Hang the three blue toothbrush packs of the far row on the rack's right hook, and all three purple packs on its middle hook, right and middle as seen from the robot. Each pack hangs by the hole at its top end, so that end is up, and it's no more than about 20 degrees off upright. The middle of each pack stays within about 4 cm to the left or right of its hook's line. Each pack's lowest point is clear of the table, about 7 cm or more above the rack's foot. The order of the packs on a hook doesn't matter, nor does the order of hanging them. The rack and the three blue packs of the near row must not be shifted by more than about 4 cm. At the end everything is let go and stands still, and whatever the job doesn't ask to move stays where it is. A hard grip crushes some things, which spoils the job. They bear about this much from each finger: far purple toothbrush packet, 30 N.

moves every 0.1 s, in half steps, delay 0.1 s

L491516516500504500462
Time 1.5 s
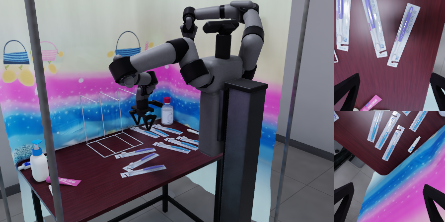C519 R529576671497600502513498599089e597508638 L474637603501600500563499423089e464550527

L482534534500508500462
L471558562500514500475
L470572579501518498500
L464586595501520498500
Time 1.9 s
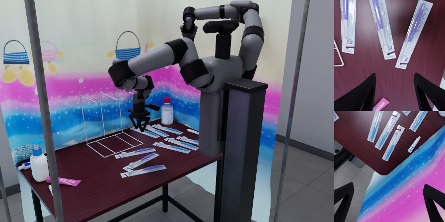C519 R529576671497600502513498599089e597508638 L468645610499600499560500420049e462556534

L463594600501522498500
L463596602501522498500
L467596601501522496500
L478590578500518497500
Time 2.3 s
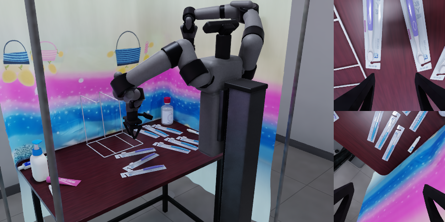C519 R529576671497600502513498599089e597508638 L458661626499600499550500413050e461570548

L492584556501514498500
L508570528500508497500
L511558515
L506530508
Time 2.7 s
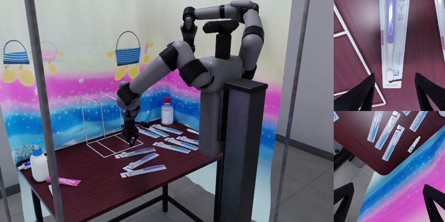C519 R529576671497600502513498599089e597508638 L453678637500600498542499409050e465582560

L506510508
L504502508
L502500507
L504500508
L504500508
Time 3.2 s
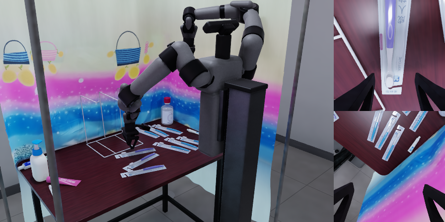C519 R529576671497600502513498599089e597508638 L453680637500600498542499409050e466584561

L503502505
L506502502
hold
hold
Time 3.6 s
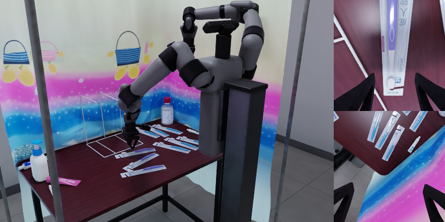C519 R529576671497600502513498599089e597508638 L454681638500600499542499409050e466585561

hold
L500516500500502500500
L500526500500506500500
L504530498501506498500
L505526497
L503520500
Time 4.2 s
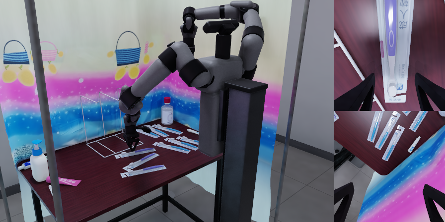C519 R529576671497600502513498599089e597508638 L454685638500600500539500408050e467587562

L502516501
L503512503
L502508501
L502508501
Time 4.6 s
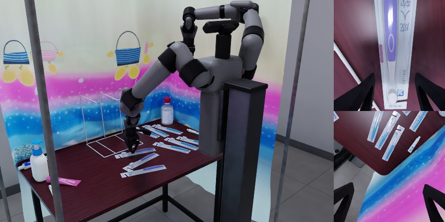C519 R529576671497600502513498599089e597508638 L454688638500600500539500408050e468588563

L500510500
L500508500
L503506500
L502504501
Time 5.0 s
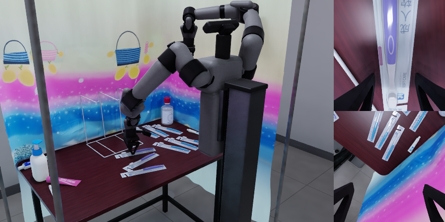C519 R529576671497600502513498599089e597508638 L454689638500600500539500408050e468589563

hold
hold
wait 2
L500504500500500500496
L501506498
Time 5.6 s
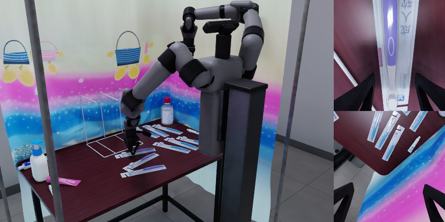C519 R529576671497600502513498599089e597508638 L454689638500600500539500408050e468590564

L501506498
L501506498
L500506500
L500506500
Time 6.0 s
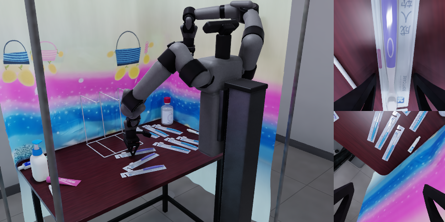C519 R529576671497600502513498599089e597508638 L454690638500600500539500408047e469590564

L500504500500500500495
L501502498500500500495
L501502498500500500492
L501500498498500499492
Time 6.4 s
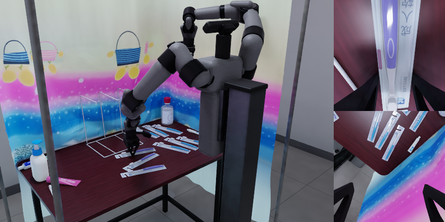C519 R529576671497600502513498599089e597508638 L454691638500600500539500408042e469590564

L500500497497500500492
L501500498500500500492
L501500498500500500495
L500500497500500500506
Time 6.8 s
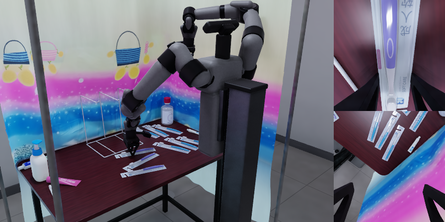C519 R529576671497600502513498599089e597508638 L454691638500600500539500408039e469590564

hold
hold
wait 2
L503474500
L504448498
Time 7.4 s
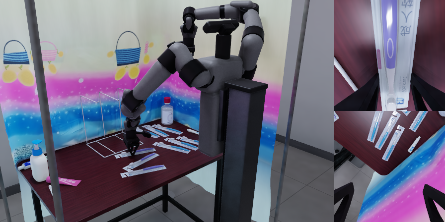C519 R529576671497600502513498599089e597508638 L455691638500600501538501408039e468589563

L502418486501514514500
L487394478505526528500
L487394476510538537500
L482404472512544544500
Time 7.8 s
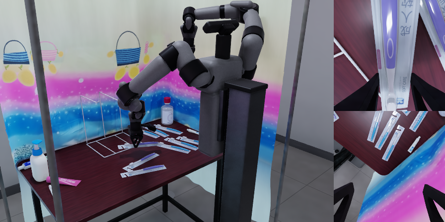C519 R529576671497600502513498599089e597508638 L459676636491600504524506403039e464580557

L484410473512548547500
L484406479512548547500
L478402489515548547500
L477400493515548547500
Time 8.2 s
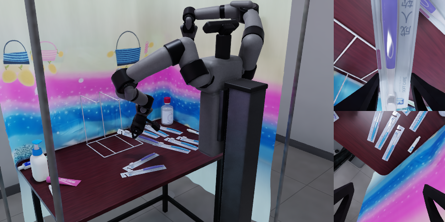C519 R529576671497600502513498599089e597508638 L459659631466592520485516402039e462564548

L476402498515550547500
L477404502514552546500
L475404505514550546500
L474406506514548546500
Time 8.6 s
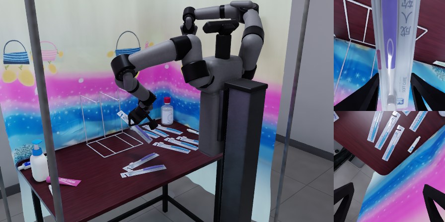C519 R529576671497600502513498599089e597508638 L456642631451575544447515416039e464550540

L477418509513542540500
L477432509510536535500
L473468514509520526500
L469500521512506520500
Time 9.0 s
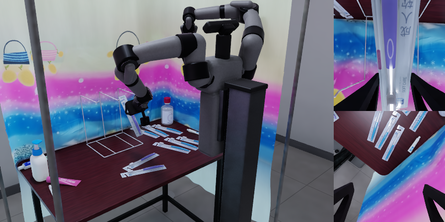C519 R529576671497600502513498599089e597508638 L453627633449557564424504435039e466542535

L477508515508498509500
L505510510
L505500504
hold
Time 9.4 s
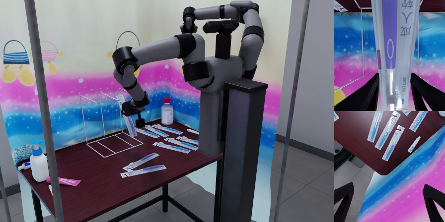C519 R529576671497600502513498599089e597508638 L449629634446552566423502436039e466544536

hold
hold
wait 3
L495502509503502503500
L491504513
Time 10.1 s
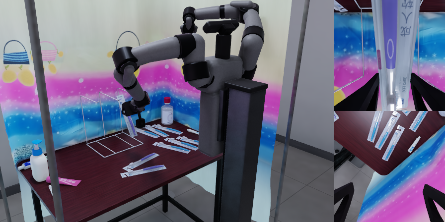C519 R529576671497600502513498599089e597508638 L449629634446552566423502436039e466544537

L489502517506502502500
L489504509
L492506509503502503500
L494504510
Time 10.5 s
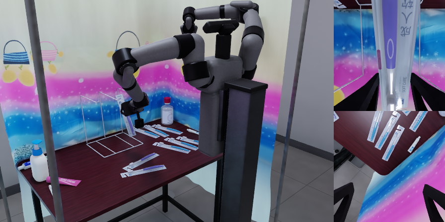C519 R529576671497600502513498599089e597508638 L447629637445550567423502436039e465545538

L495502509504502501500
L494502508
L491504508504502501500
L495502509
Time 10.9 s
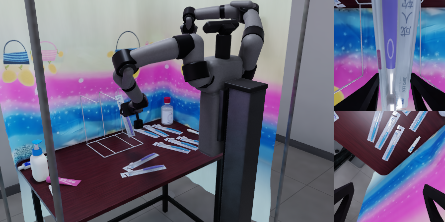C519 R529576671497600502513498599089e597508638 L446630638445548568423502437039e465547539

L499500504
hold
hold
hold
hold
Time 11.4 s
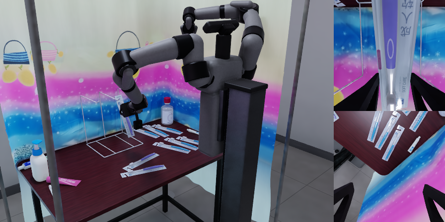C519 R529576671497600502513498599089e597508638 L446630638445548569423502437039e464547540

hold
hold
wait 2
L497504500502500501500
L496508502
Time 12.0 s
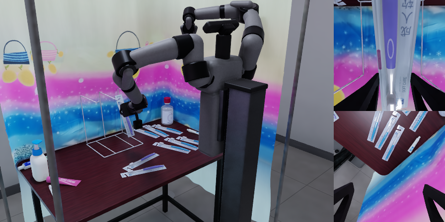C519 R529576671497600502513498599089e597508638 L445630639446547570422503437039e464548540

L496512502502502501500
L501508508
L498506509502502501500
L498504512
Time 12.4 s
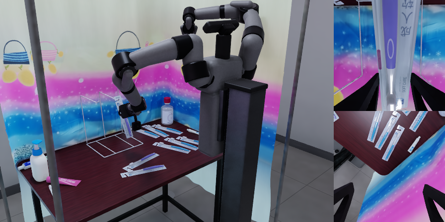C519 R529576671497600502513498599089e597508638 L444632639445545570422502438039e464549541

L499506510503502503500
L499506510
L499508507
L498506509503502500500
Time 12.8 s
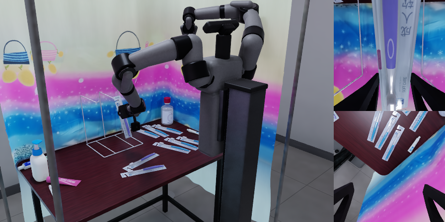C519 R529576671497600502513498599089e597508638 L443632640445543571421502438039e463551542

L500504506
L503504503
L504504501
L503502503
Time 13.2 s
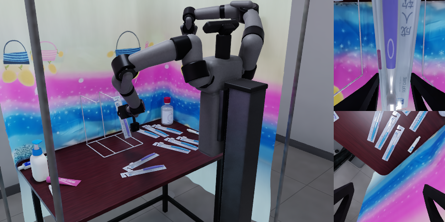C519 R529576671497600502513498599089e597508638 L442633641445542572421503439039e463552542

hold
hold
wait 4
L492506509505500504500
L483510520509498508500
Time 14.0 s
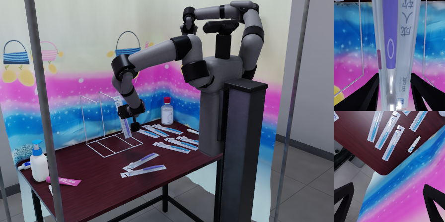C519 R529576671497600502513498599089e597508638 L442633642445542573421503439039e463553543

L481510526512500510500
L485508527512500510500
L479506524512498510500
L478504526512498510500
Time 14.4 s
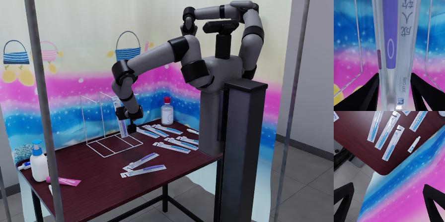C519 R529576671497600502513498599089e597508638 L438634647443532576420502440039e463558547

L480504527512500510500
L480504527512500510500
L480506527513500509500
L482504527513500509500
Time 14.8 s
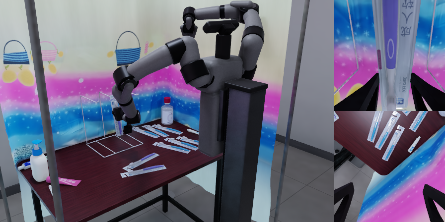C519 R529576671497600502513498599089e597508638 L433635652441521578421501439039e463565552

L491504516507500504517
L500504506502500501517
L500500500500500500512
hold
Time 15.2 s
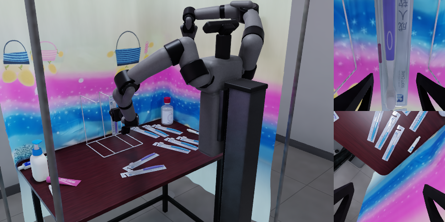C519 R529576671497600502513498599089e597508638 L431635654440516578421501439054e463569554

hold
hold
hold
L517496480
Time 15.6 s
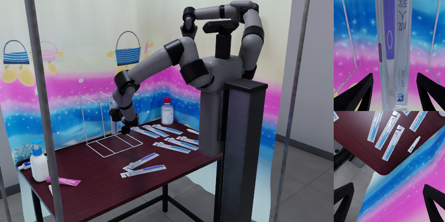C519 R529576671497600502513498599089e597508638 L431635655440516578421501439055e463569554

L531492461
L551500428499492492500
L546502405499480483500
L542514420499466467500
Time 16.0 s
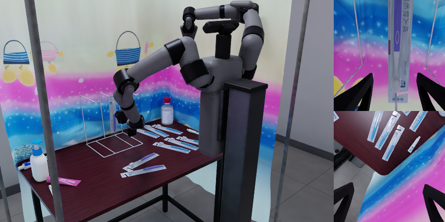C519 R529576671497600502513498599089e597508638 L440636646439519577423506437055e463567550

L528528442497458458500
L519540456497452451500
L520542461497454451500
L521552457496454449500
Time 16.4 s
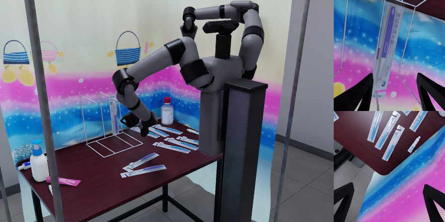C519 R529576671497600502513498599089e597508638 L447641636429539559447525419055e463566546

L521550457496454449500
L521548457496452449500
L523550457493452449500
L525550458495454451500
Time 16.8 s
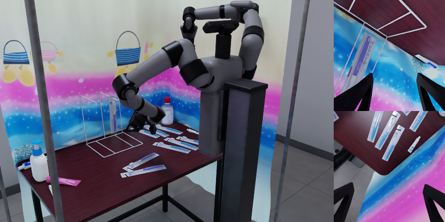C519 R529576671497600502513498599089e597508638 L452650630433565535486536408055e463571545

L528550458496454449500
L528552455494454448500
L527552452494454448500
L529552454493454449500
